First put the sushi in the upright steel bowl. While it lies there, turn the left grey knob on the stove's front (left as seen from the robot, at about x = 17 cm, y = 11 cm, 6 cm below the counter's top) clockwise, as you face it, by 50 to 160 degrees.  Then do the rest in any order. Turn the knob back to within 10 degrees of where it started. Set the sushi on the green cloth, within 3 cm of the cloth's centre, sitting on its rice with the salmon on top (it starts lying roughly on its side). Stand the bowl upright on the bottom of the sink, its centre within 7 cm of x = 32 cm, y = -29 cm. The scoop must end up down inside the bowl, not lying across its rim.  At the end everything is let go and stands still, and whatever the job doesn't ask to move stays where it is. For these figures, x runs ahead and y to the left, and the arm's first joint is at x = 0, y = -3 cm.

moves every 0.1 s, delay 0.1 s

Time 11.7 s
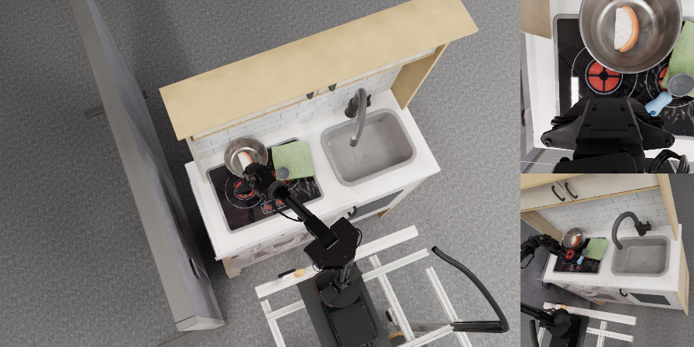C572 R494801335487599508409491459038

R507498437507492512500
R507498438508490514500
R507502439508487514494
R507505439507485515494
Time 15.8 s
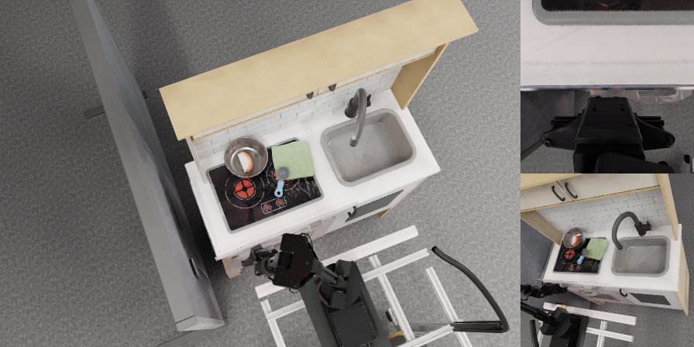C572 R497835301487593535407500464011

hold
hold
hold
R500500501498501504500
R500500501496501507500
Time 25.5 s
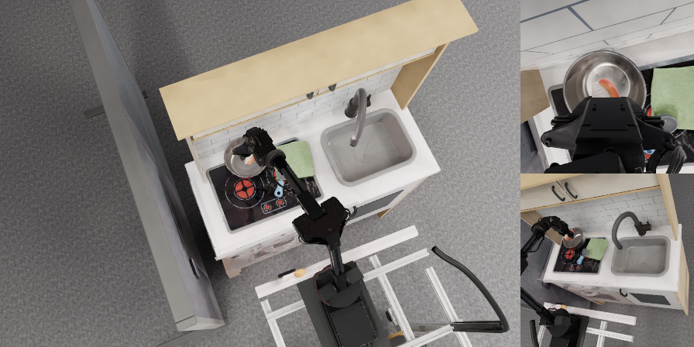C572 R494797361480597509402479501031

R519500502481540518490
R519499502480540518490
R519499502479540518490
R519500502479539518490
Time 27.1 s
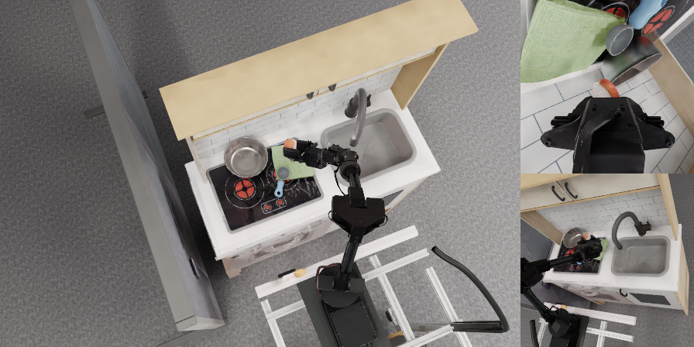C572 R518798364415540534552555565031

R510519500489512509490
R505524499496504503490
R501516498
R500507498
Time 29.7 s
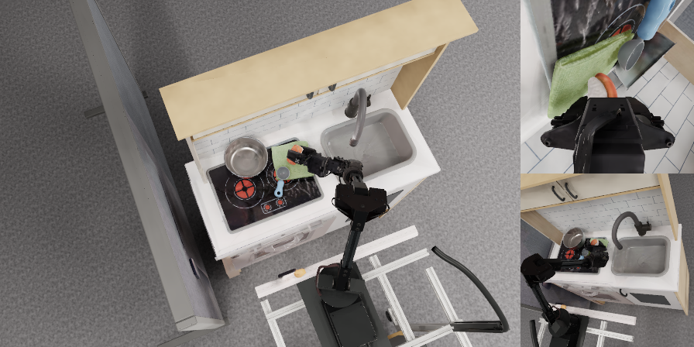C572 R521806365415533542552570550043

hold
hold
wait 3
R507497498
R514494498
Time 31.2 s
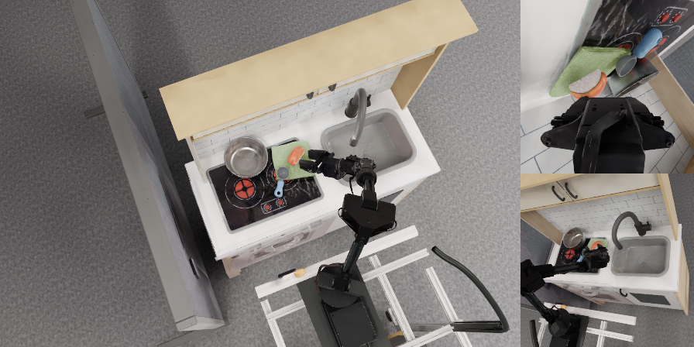C572 R528801356416549524547542578043

R489499493519470482500
R490497495520470483500
R489497495519469484500
R488498495518468484500
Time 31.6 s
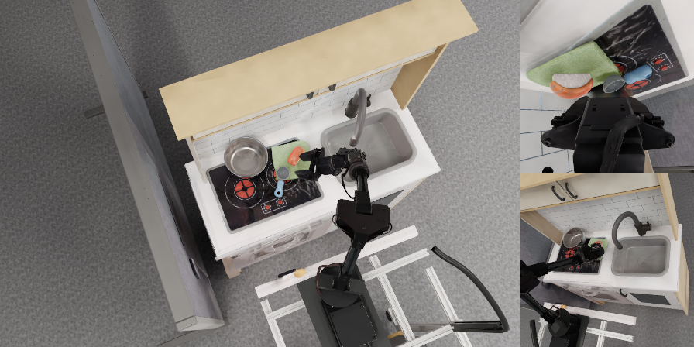C572 R525802353423564505519515597043

R488499495518468485500
R488498495518467486500
R488499495517466486500
R488499495516466486500
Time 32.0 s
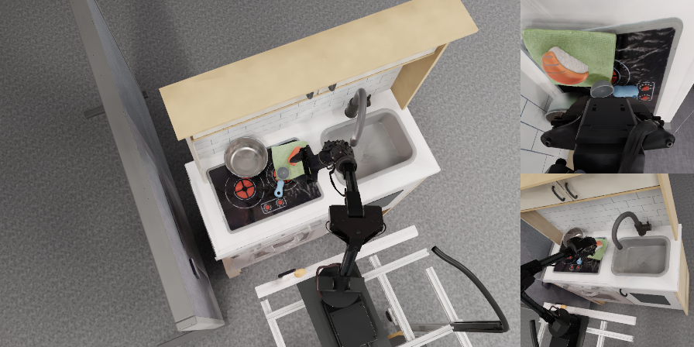C572 R522802350443582489469491595043

R488499495515465487500
R488499496515465487500
R489500496513465487500
R490500496512464488500
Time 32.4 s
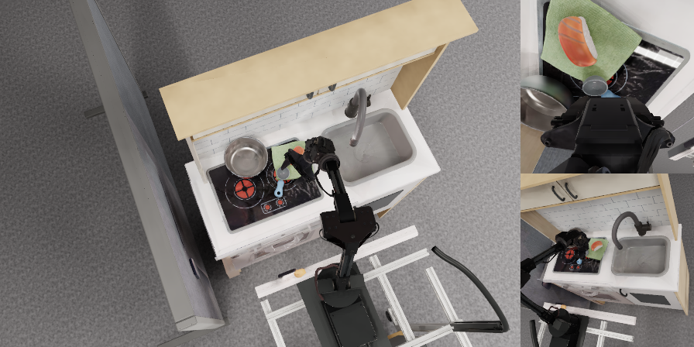C572 R519803348468593484426486566043

R487504493509463488500
R484509490506463487500
R485511491504468489495
R488511493502473491495
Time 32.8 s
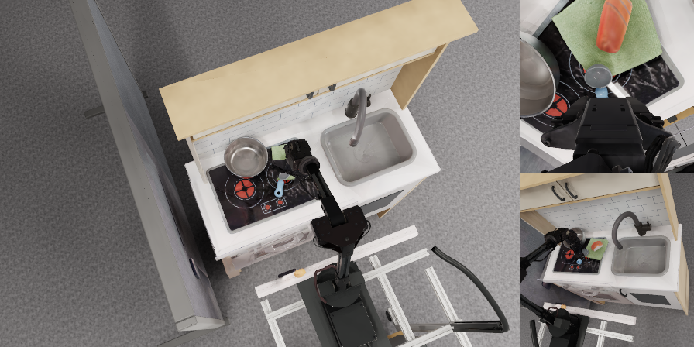C572 R515804345493599485403496522041

R493508497500485495500
R495504500500495499500
R497501501
hold
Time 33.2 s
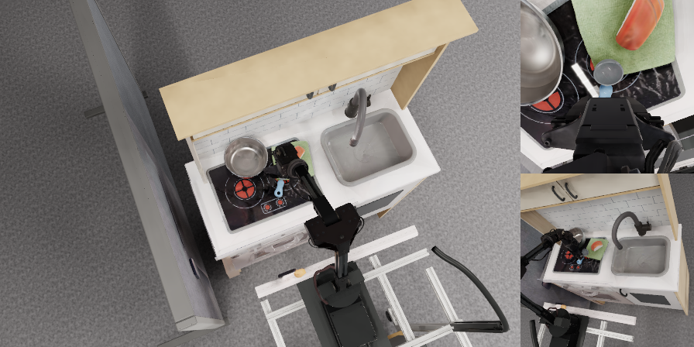C572 R514806344499599485401501511038

R498501501
R498501501
R498501501
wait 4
R500506499
R500513498
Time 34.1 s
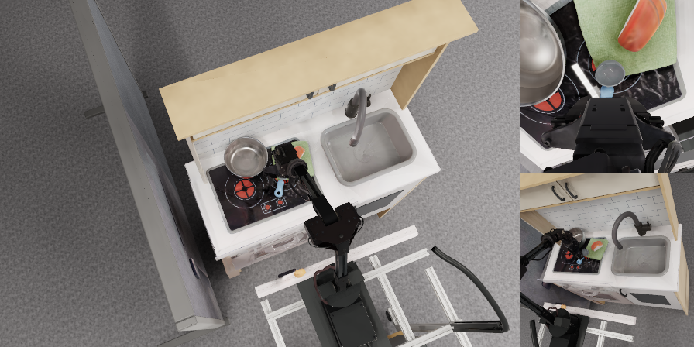C572 R513807345499599486401500510038

R500516496
R500517494
R501516494
R501516494
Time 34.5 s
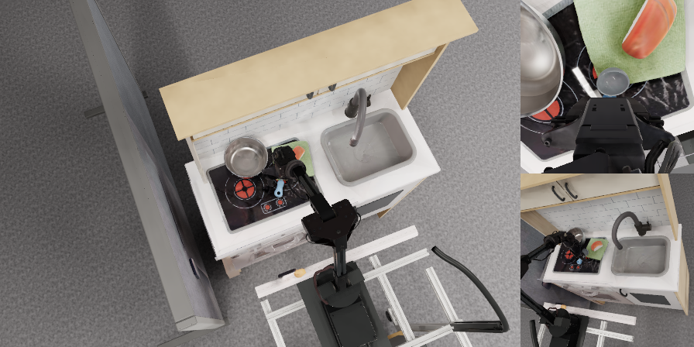C572 R513813345499599487400500509038

R501510495498500500469
R501504496498500500469
R500502497499500500482
R500502497499501500491
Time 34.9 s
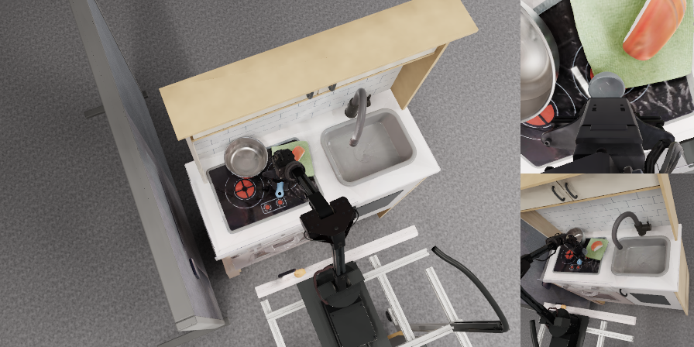C572 R513815344499599487400501509018

R501501498499501500491
R501501498499501500491
R501493495
R502485494
R502470496499497500490
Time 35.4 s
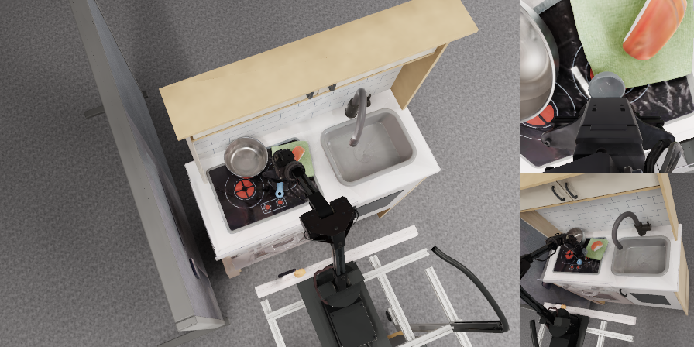C572 R513814344500599486400501508018

R501457499500493501490
R490461509502483501490
R479469519503475501490
R464484527503470501490
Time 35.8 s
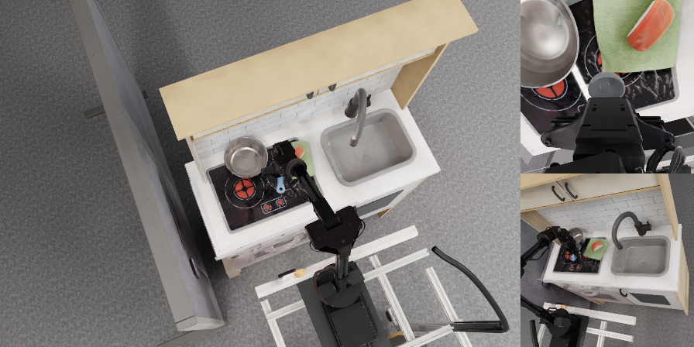C572 R510798346501599487401500486018

R455497533502467500490
R458509529500470499490
R465515524500475500490
R482525512499487500490
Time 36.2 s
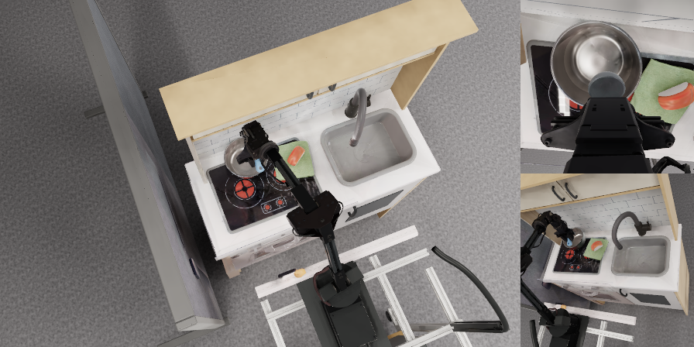C572 R493799359505600492416500446018

R494532504499497499490
R500529500
R501525498
R502521498
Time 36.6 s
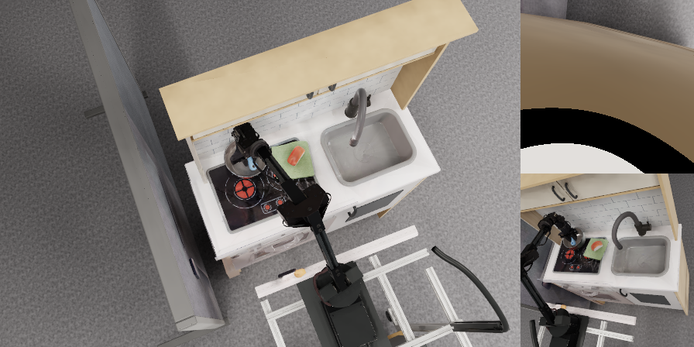C572 R491808360506600492418500443018

R501518498
R502511498499501499515
R502504497499501499515
R501501498499500500511
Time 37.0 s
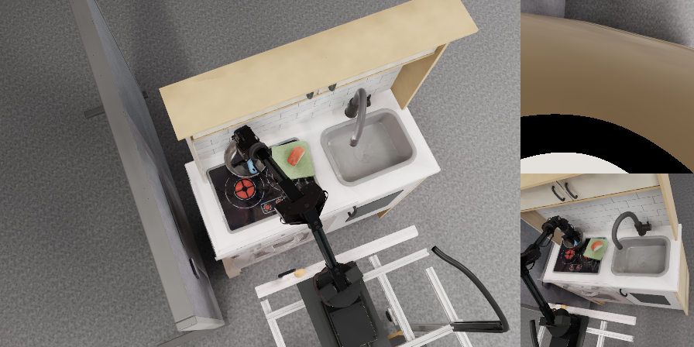C572 R491813360506599492418500443030

R501501498
R501501499
hold
R501501499
R501501498
R501501498
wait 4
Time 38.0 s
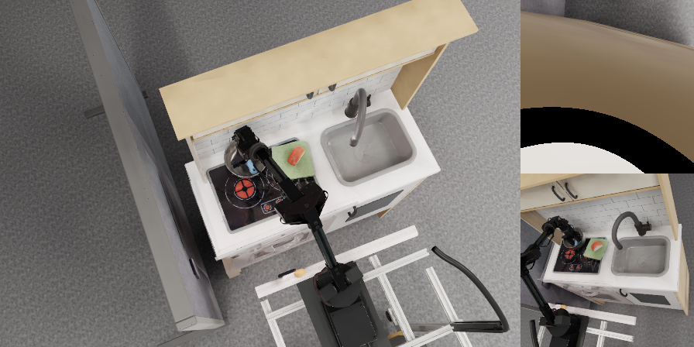C572 R492814360507599491418500443031

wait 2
R500490500
R500481500
R499470499
R497459498
R492469494504489503500
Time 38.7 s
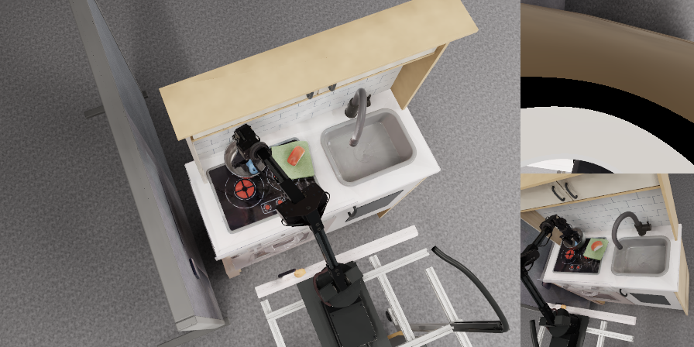C572 R492806359508599489418500443031

R488484489506478506500
R486495482505472506500
R486501478505472505500
R487500481505476505505
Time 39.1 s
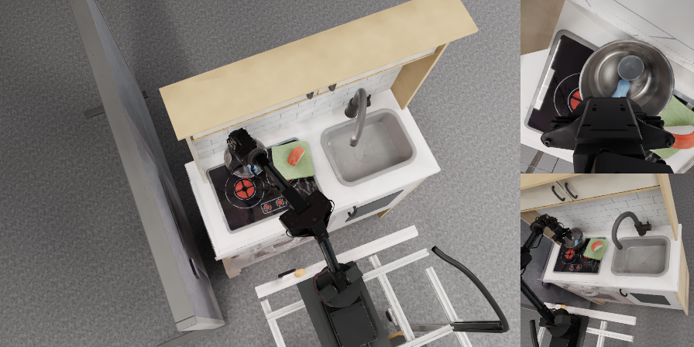C572 R487802353502600498444500417031

R489500483503480504505
R493499491502489503500
R498499497501497501500
hold
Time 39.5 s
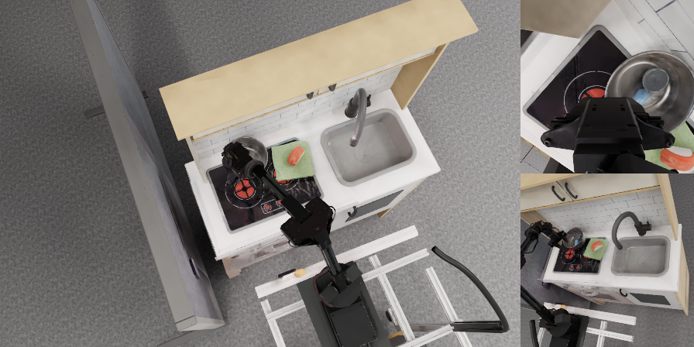C572 R484803349499600502460501408035

R499498499
R499498499
R499498500
hold
R499498500
R499498500
R499498500
R499498500
R499498500
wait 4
R499506500
R500515500
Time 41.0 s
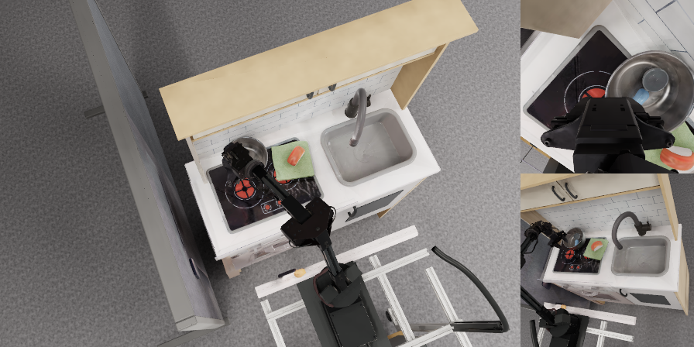C572 R484803349499600502460502408035

R501519500
R501519499
R501514499498500499464
R500506499499500499464
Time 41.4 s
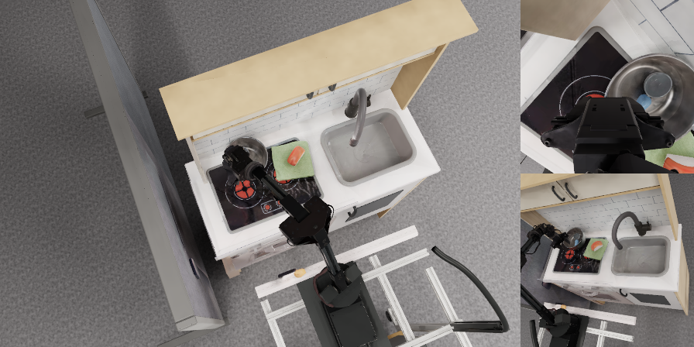C572 R484808349498600503460502409022

R500502499499500500478
R500502499499500500494
R501503500499501499494
R501502500499501499494
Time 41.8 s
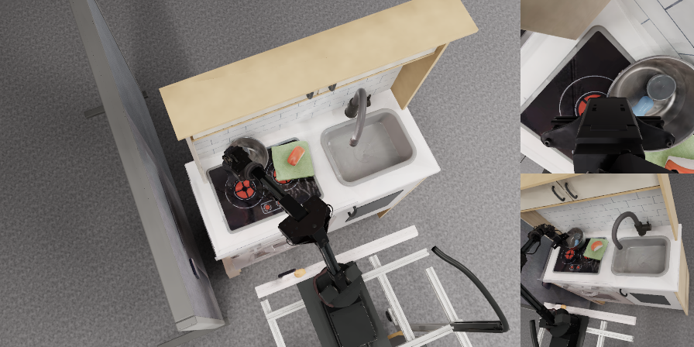C572 R484808349498600503460502408007

R502491496
R503478493
R508466489
R511457487
R530464489
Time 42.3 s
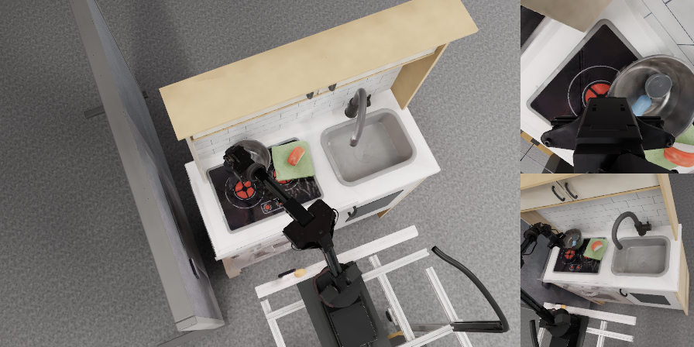C572 R486800346499600501461501408006

R548474490
R561488489
R566495493501504501495
R566498493501504501495
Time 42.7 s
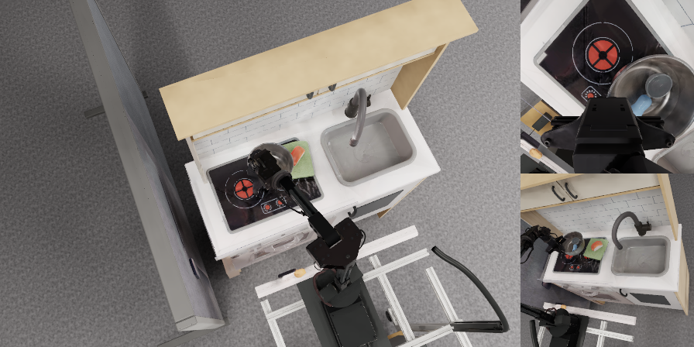C572 R507792339500600500462500407006

R566498492501503500495
R566498492
R566498492501503500495
R567499493501504500495
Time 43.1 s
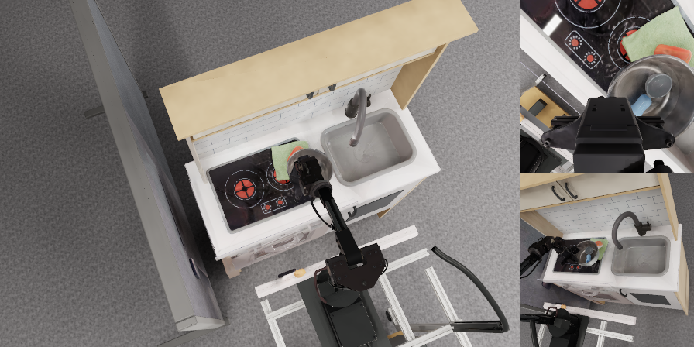C572 R532792335499600500463500407006

R567500494501504500495
R565502499501504500495
R563503504501504500495
R559506511500504500495
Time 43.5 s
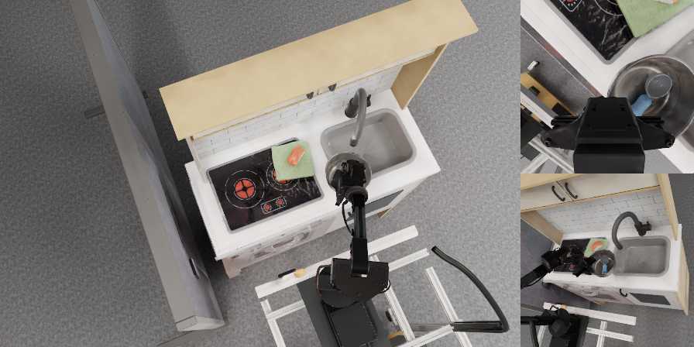C572 R556793334498600501463500407006

R556508517500504500495
R549509526
R544511533
R528511541
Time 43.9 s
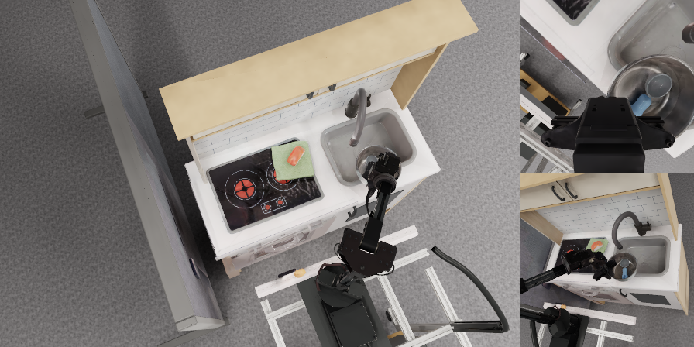C572 R575796344498600501461501408006

R514512546
R504517544
R499522541499499500495
R496531525
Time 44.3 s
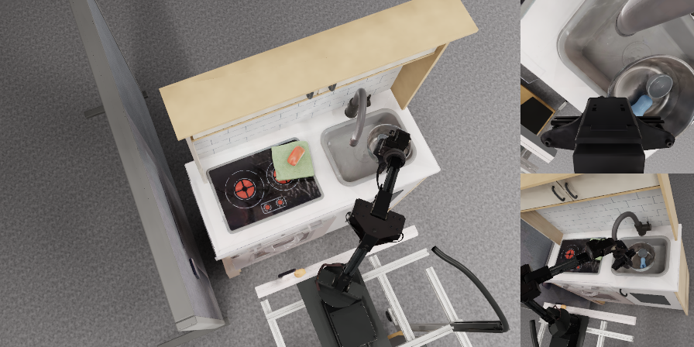C572 R579803361499600502460502408006

R496537512
R498538503
R499537500
R499530499
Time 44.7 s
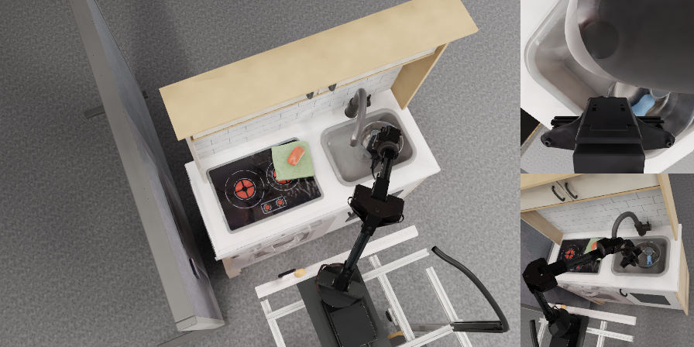C572 R579816364500600502462502408006

R499522499
R499518499
R500515500
R500509500500501500521
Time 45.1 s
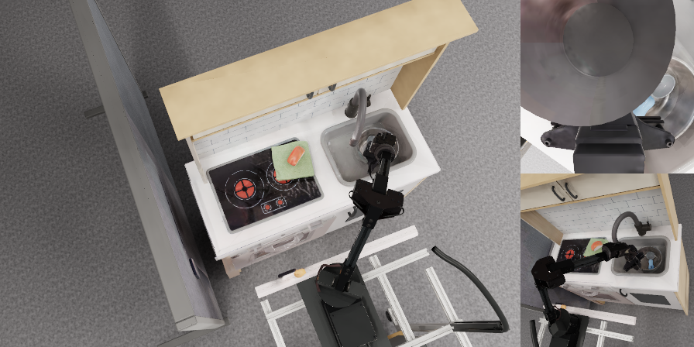C572 R579823364500600502462502408006

R500504500500501500521
R499504499499501501516
R499503499
R500503499
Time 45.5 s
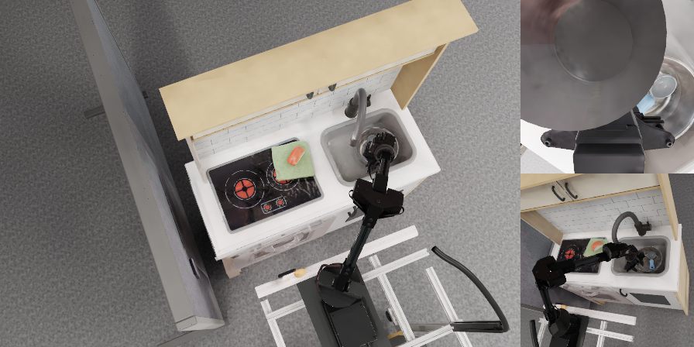C572 R578823365500600503462502408025

R500503499
R500502499
hold
R500502499
R500502499
R500502499
R500502499
R500502499
R500502499
R500502499
R500502499
R500502499
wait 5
R500490500
R500480500
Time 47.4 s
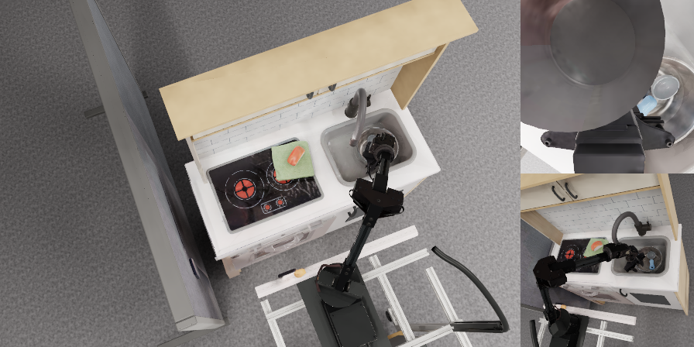C572 R578824364499600501461501408025

R498466495
R496453492
R488457478
R480468462
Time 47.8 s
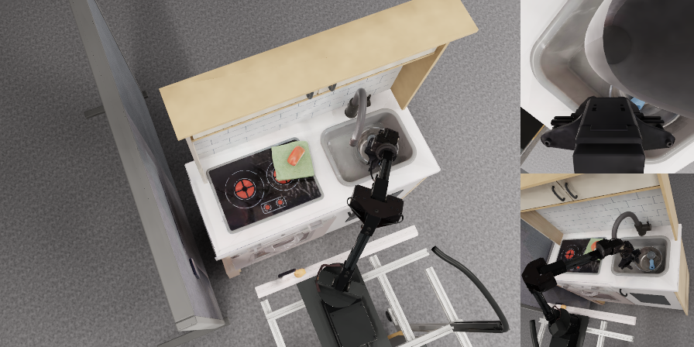C572 R576810360499600502460501408025

R476475455
R476475457
R482479467
R486484475
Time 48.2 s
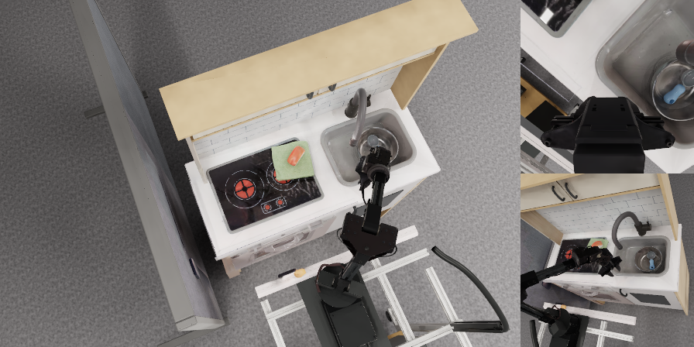C572 R567802343498600501460500408025

R493491488
R498496495
R500499498
hold
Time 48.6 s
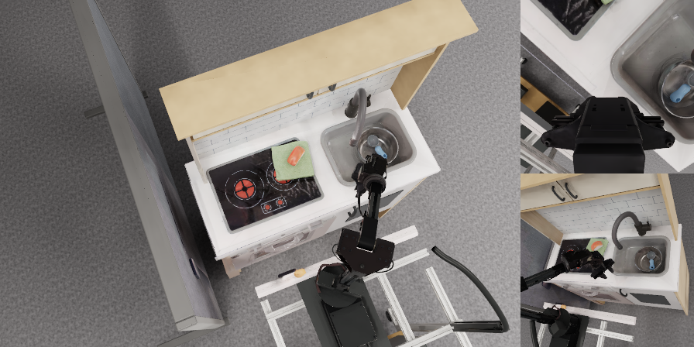C572 R565800341498600502460502408025

hold
hold
hold
hold
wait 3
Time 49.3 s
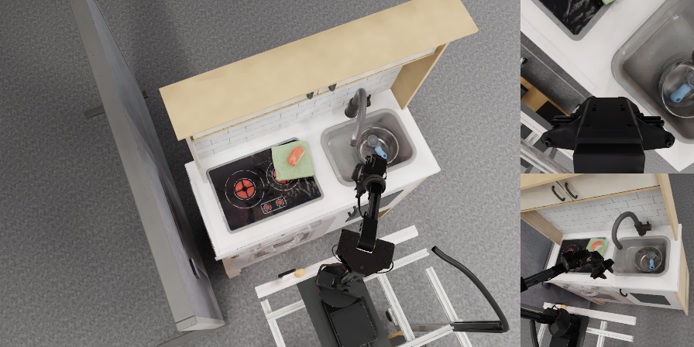C572 R565800341498600503460502408025

hold
hold
hold
hold
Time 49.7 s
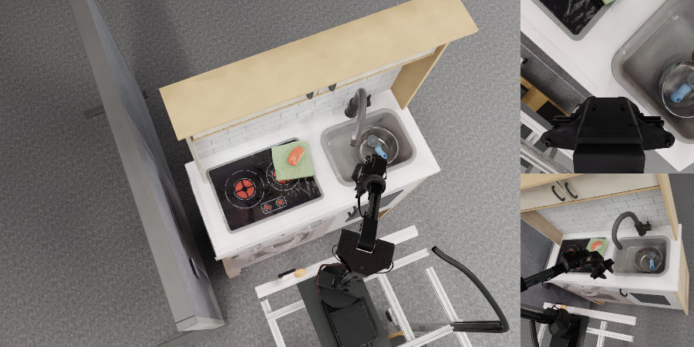C572 R565799340498600503460502408025

hold
hold
hold
hold
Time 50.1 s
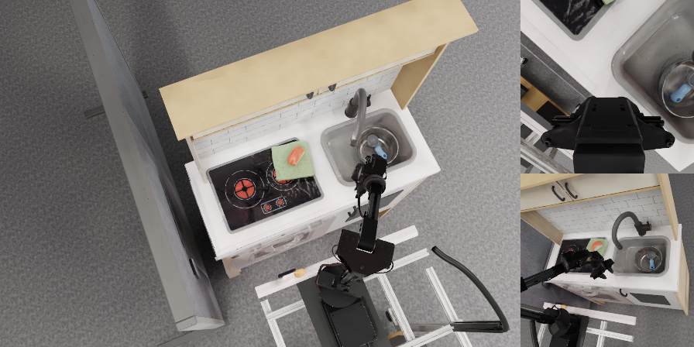C572 R565800340498600502460502408025

hold
hold
hold
hold
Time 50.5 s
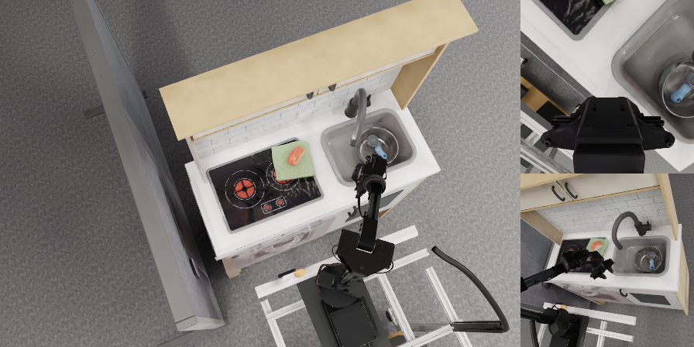C572 R565800340498600502460502408025

done
